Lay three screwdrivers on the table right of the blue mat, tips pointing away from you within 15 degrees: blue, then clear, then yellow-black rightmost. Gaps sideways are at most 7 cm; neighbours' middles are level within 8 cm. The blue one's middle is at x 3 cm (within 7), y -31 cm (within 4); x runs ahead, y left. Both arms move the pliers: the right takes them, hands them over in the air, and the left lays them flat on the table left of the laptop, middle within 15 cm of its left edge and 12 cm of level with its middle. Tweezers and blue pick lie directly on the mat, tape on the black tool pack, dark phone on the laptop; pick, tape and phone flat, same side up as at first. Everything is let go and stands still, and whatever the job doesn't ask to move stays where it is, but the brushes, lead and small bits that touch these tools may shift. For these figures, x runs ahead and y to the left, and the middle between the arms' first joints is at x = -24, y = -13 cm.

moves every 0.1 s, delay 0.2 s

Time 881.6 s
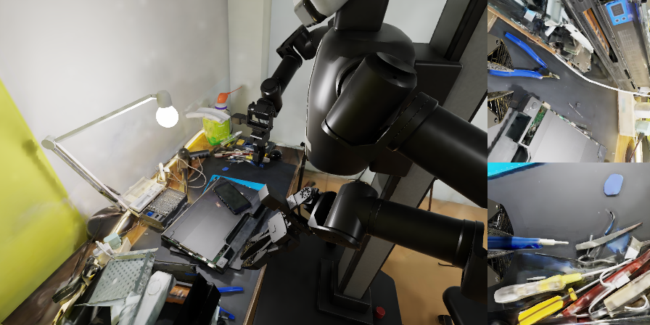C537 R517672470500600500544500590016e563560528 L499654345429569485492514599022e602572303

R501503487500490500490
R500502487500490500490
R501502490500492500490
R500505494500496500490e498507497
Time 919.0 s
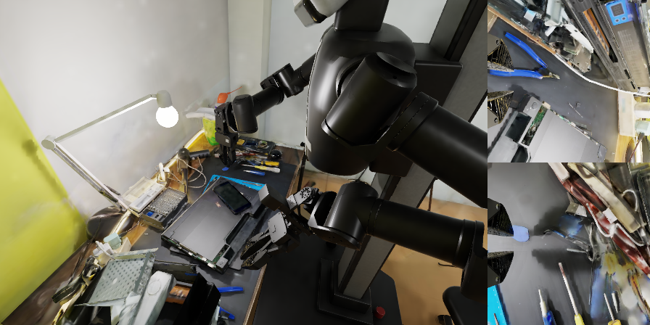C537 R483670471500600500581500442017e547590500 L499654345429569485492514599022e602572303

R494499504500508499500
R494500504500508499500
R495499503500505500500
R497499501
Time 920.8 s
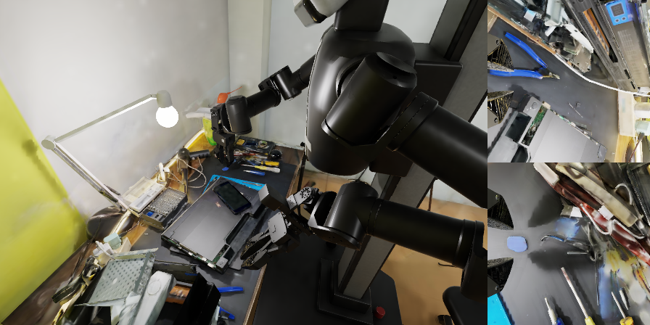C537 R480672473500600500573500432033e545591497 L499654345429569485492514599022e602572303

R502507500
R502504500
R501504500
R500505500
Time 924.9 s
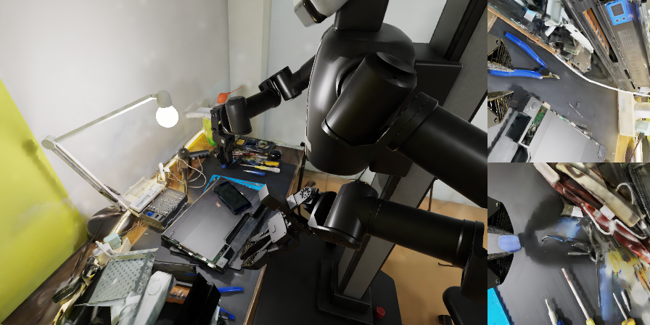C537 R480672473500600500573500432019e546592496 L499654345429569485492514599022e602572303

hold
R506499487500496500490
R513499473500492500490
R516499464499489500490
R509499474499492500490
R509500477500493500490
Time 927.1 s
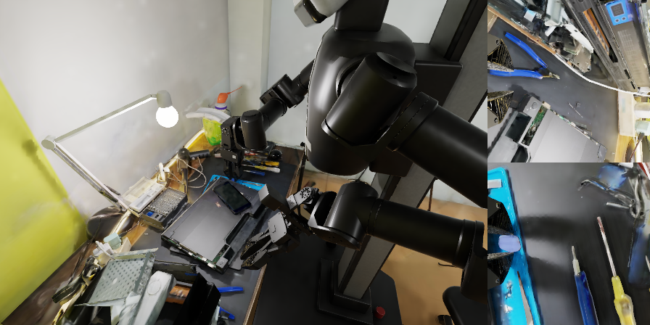C537 R489676452500600501587501450019e547596491 L499654345429569485492514599022e602572303

R500500498
R500500498
R500500498
R500500498
R500500498
R500500498499499499514
R500500498499499499512
R500500498500500500510
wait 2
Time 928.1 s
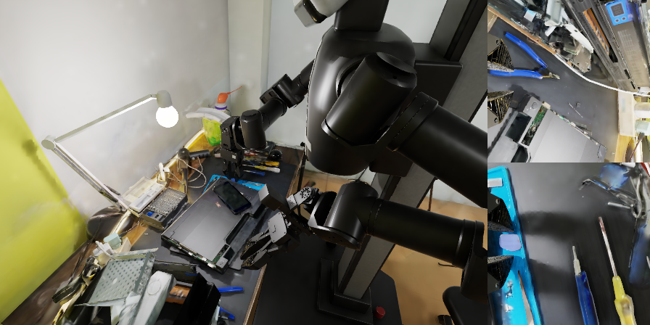C537 R490676452500600500587500450028e547596491 L499654345429569485492514599022e602572303

hold
hold
R501486500
R502473501500499500500
R514468509499491500500
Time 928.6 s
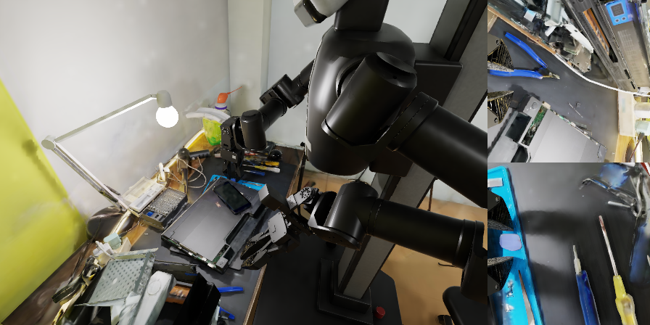C537 R490675452500600500587500450030e547596492 L499654345429569485492514599022e602572303

R524466519500484500500
R529465523501481500500
R530464521501480500500
R531465521500481500500
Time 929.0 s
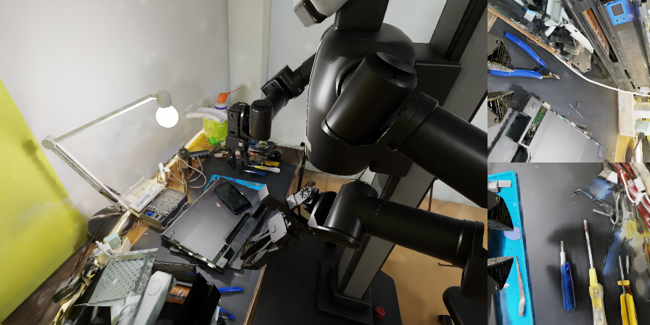C537 R496663456500600500593500463030e549589502 L499654345429569485492514599022e602572303

R531465521500481501500
R519479513500489500500
R506492505e503489508
hold
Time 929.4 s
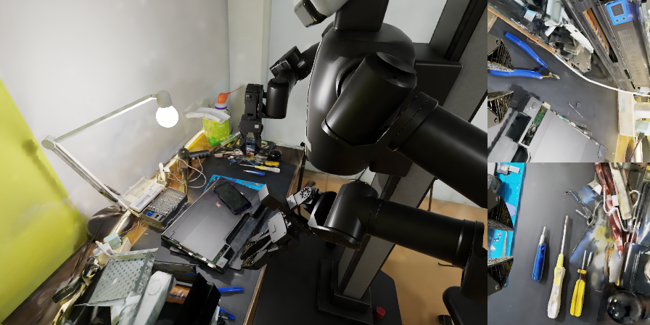C537 R509649464500600500599500490030e557577518 L499654345429569485492514599022e602572303

hold
hold
hold
hold
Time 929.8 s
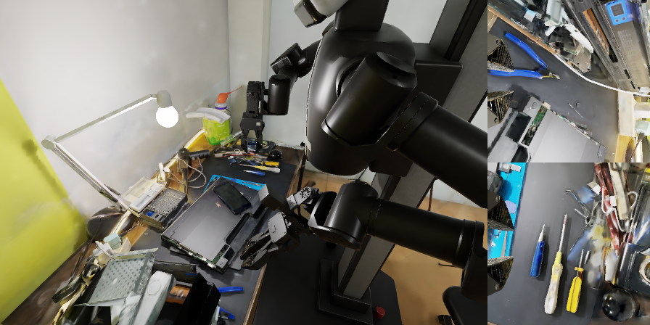C537 R509649464500600500600500490030e557575519 L499654345429569485492514599022e602572303

hold
hold
hold
hold
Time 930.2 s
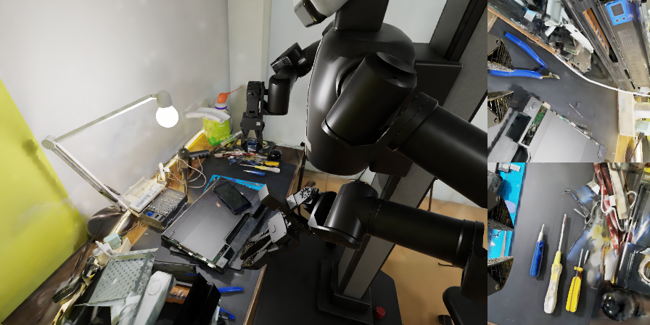C537 R509649464500600500600500490030e557575519 L499654345429569485492514599022e602572303

hold
hold
hold
hold
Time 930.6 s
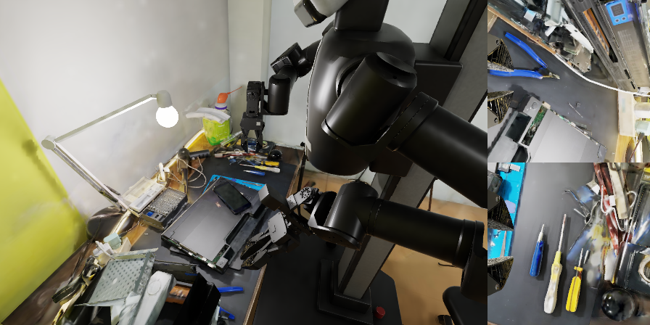C537 R509649464500600500600500490030e557575519 L499654345429569485492514599022e602572303

hold
hold
hold
hold
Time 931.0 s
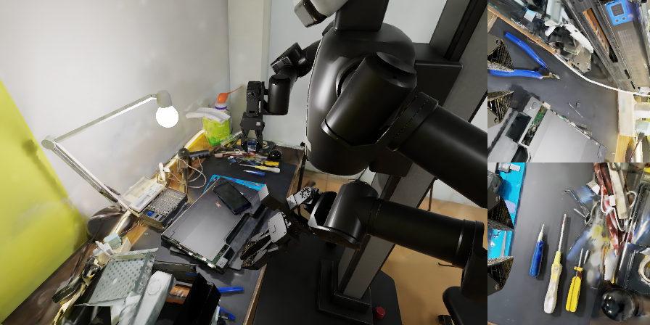C537 R509649464500600500600500490030e557575519 L499654345429569485492514599022e602572303

done
